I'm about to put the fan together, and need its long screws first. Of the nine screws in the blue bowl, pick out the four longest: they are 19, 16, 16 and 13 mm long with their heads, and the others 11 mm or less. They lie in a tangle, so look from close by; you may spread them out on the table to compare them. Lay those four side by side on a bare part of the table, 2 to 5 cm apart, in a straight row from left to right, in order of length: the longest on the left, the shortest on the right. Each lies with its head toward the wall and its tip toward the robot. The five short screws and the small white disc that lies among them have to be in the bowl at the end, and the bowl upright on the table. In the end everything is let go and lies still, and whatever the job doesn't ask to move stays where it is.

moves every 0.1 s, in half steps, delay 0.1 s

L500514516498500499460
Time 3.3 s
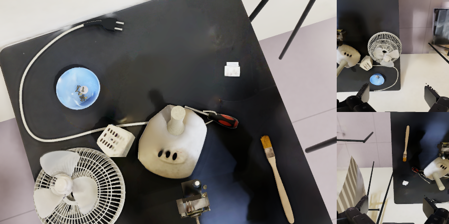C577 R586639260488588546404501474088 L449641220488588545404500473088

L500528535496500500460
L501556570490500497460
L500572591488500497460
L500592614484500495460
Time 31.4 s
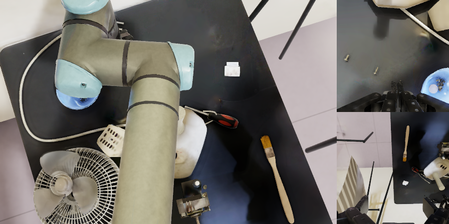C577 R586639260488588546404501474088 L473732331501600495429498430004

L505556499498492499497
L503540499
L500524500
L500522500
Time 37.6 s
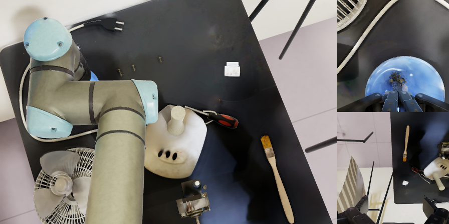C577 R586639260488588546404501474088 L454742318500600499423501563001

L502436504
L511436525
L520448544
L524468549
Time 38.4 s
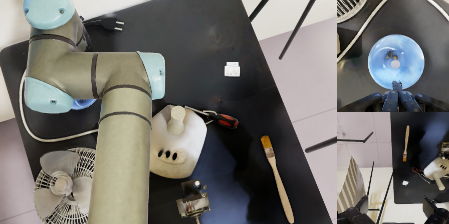C577 R586639260488588546404501474088 L458729326500600499423500563001

hold
hold
L498498492497486501517
L494498483495474501517
L485496466489448503517
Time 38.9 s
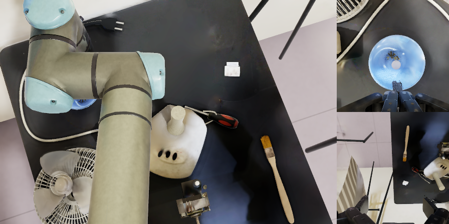C577 R586639260488588546404501474088 L458729325500600498420501560007

L477494456484434504506
L473500452483424506500
L475504455482428508500
L482510464486446508500
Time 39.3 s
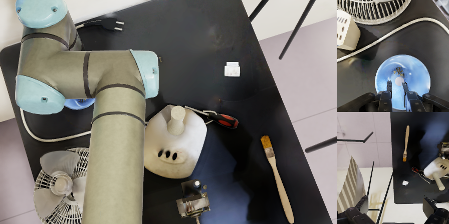C577 R586639260488588546404501474088 L454729318500599488403502523018

L486504476490462506500
L493504489496482502500
L496502495499492502500
hold
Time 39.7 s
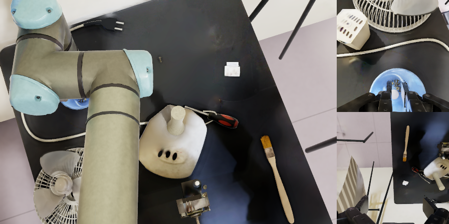C577 R586639260488588546404501474088 L452730314500598483400500501018

hold
hold
hold
L500506500488504500491
L500514500476508502491
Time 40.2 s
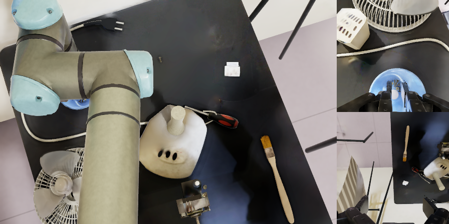C577 R586639260488588546404501474088 L452730313499598482400500501018

L499528502462512501491
L500538500455514501500
L500542500469510501500
L500540500486506501500
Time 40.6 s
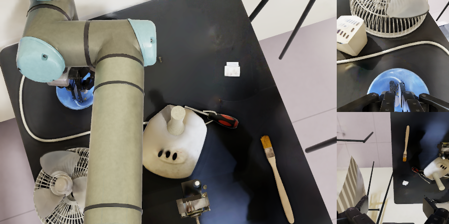C577 R586639260488588546404501474088 L452733313497593464400500507009

L499532497
L500522500
L500516500
L500514500
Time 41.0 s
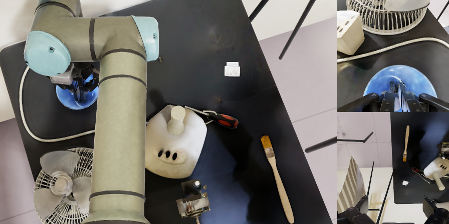C577 R586639260488588546404501474088 L452739313496591458400500509009

L500508500
L500504500
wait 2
L500502500500500500491
L500502500500500500491
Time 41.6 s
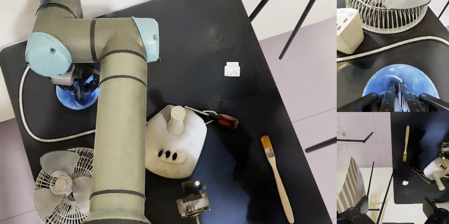C577 R586639260488588546404501474088 L452740313496591458400500509009

L500502500500500500492
hold
L500490500504500500500
L500476500510500499500
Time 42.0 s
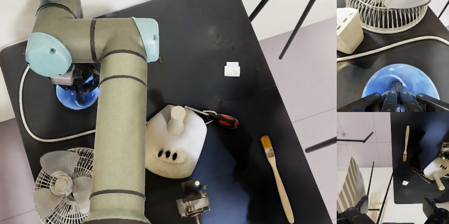C577 R586639260488588546404501474088 L452740313496591458400500509002

L500450507532500498498
L501430514550500494498
L500434547557500494498
L502450575550500494498
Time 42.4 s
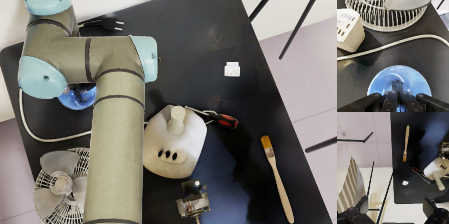C577 R586639260488588546404501474088 L452733315498598478400500509002

L502472580534500497498
L501482558523500497498
L499490530510500499498
L499496513
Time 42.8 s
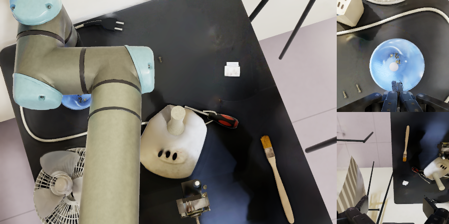C577 R586639260488588546404501474088 L452728327500600499400500510002

hold
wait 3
L519498504498498499498
L537500508494496499498
L574500516487492495498
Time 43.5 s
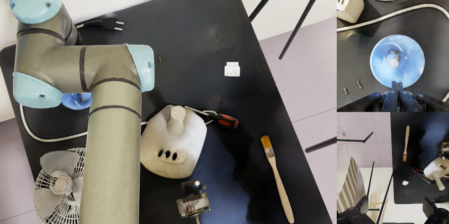C577 R586639260488588546404501474088 L454727329500600499400500509002

L597500520482488494498
L622500525478486494498
L630502528475486495498
L624518526476486493498
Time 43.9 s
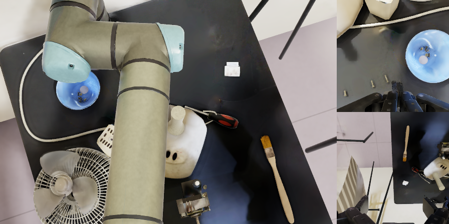C577 R586639260488588546404501474088 L472727332504599487400504501002

L612534522480488495498
L574556513486492496498
L543564509492496498498
L512554503
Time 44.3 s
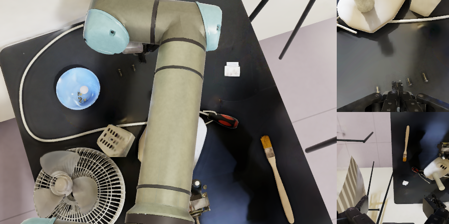C577 R586639260488588546404501474088 L490734336508597476400507494002

L508536502
L503522499
L501518498
L500510500
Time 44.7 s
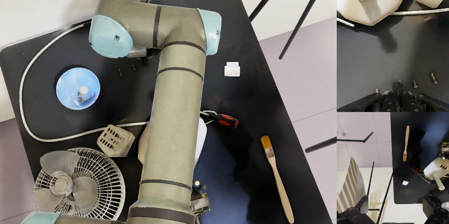C577 R586639260488588546404501474088 L491740336509597476400507493002

L500506500
hold
hold
hold
